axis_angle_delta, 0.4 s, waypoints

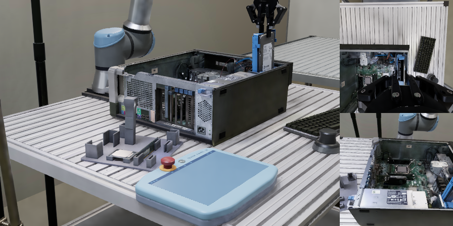R 588 128 279, 1 1 -100, 100 -3 1, 24. Camera 1328 -1275 496, -60 74 -30, 78 63 0

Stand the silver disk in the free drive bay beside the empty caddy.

position: -0.1 -0.1 -8.0; rotation: 0.03 1.00 0.00 0.5; gripper: 0.0
